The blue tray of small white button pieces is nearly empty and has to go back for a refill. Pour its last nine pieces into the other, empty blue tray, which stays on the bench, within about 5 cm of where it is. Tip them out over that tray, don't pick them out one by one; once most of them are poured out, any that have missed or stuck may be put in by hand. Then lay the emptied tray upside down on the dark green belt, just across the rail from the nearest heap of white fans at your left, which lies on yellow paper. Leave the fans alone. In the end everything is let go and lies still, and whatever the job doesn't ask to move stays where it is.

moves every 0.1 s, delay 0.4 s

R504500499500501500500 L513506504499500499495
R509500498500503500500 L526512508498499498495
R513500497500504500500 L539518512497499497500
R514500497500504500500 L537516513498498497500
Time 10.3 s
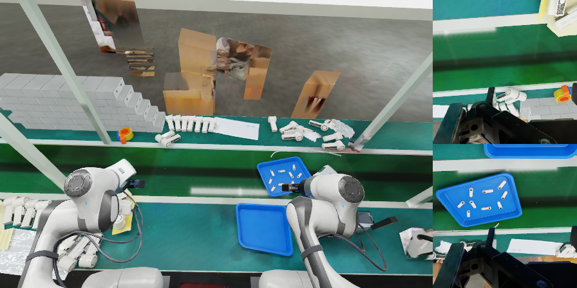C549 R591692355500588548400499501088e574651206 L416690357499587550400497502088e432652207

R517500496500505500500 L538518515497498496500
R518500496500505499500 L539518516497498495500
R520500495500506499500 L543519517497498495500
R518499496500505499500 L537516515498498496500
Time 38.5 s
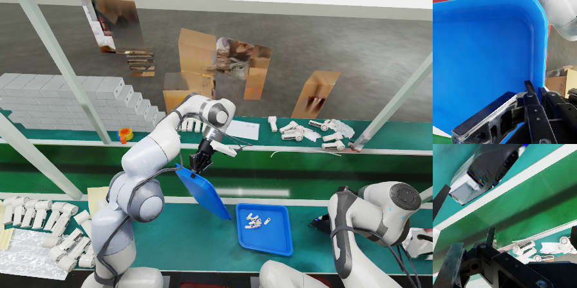C549 R649693343527588539419499558088e560640220 L480687364458564436435429472007e442645322

L456498527506521508493
L455497531506521508493
L455495533505521509493
L454493536505521510493
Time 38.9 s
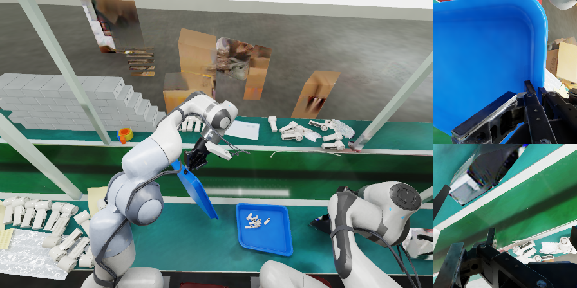C549 R649693343527588539419499558088e560640220 L470687371442564449436426480007e442643319

L463492527504517508493
L465491528504516509493
L464489532503516510493
L461488538504518511493
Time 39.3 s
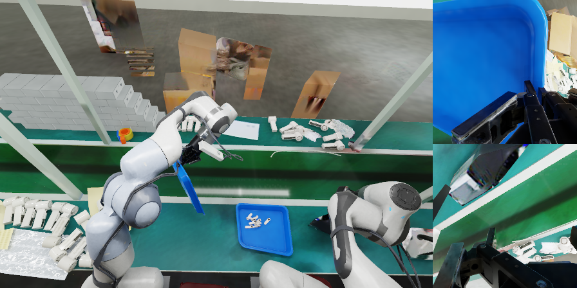C549 R649693343527588539419499558088e560640220 L460688381432563462437423487007e441641317

L466488531503516510493
L467487533502515510493
L466485536502515512493
L464484542502516513493
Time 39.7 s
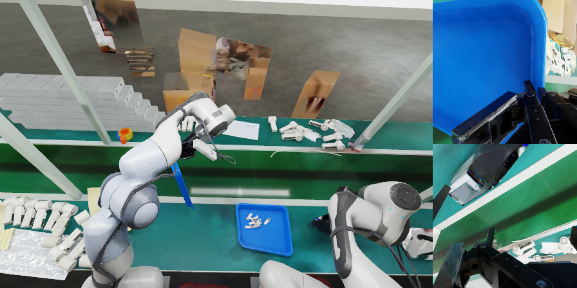C549 R649693343527588539419499558088e560640220 L453688390425560472440420491007e440640317

L471486534502514511493
L472487535501514511493
L472487538501514512493
L469486543501515514493
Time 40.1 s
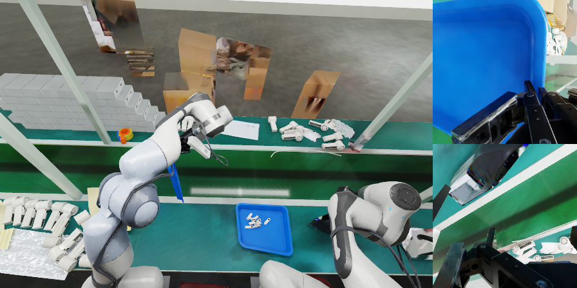C549 R649693343527588539419499558088e560640220 L447688398419556481444417493007e439640317

L474488536501513512493
L473489536500512512493
L470489537501513512493
L466488541501513514493
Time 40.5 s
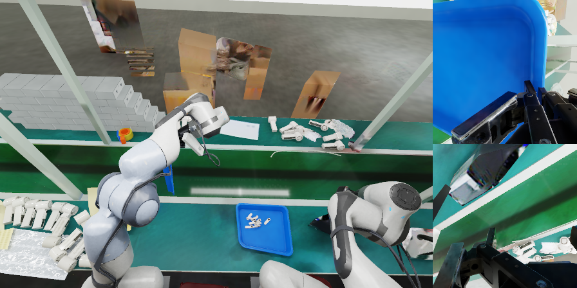C549 R649693343527588539419499558088e560640220 L439686410413549491451413496007e439641318

L470489533500512512493
L466490529499511512493
L462490528499511511493
L455488529500511512493
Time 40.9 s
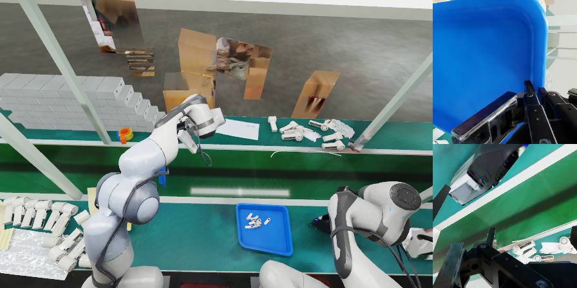C549 R649693343527588539419499558088e560640220 L431685420410543499457410496007e437641319

L461488523499509511493
L458487515498508511493
L456487510497507510493
L452486509497507510493
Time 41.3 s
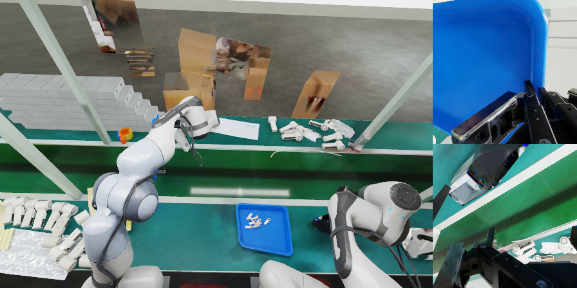C549 R649693343527588539419499558088e560640220 L424686427408538504462408496007e436642319

L458485505497507509493
L456485503497507509493
L455486502497507509493
L451487502497507510493
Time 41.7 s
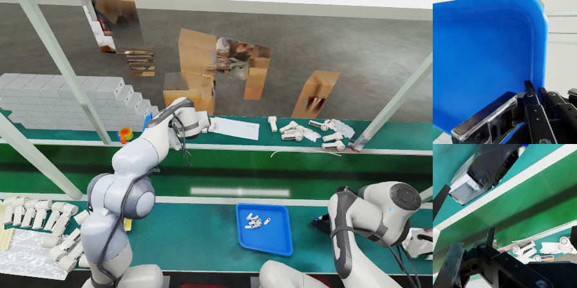C549 R649693343527588539419499558088e560640220 L412687432406534506466406496007e432642320

L459487501497507509493
L457489500497506509493
L456491500497506509493
L452492501497506509493
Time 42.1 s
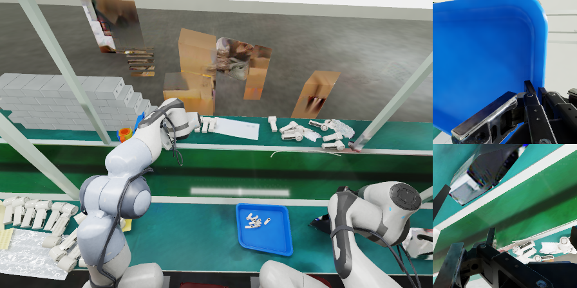C549 R649693343527588539419499558088e560640220 L398688434405531507468405496007e429641318

L460491500497506508493
L459492500497506507493
L458492500497506507493
L454493500497506508493
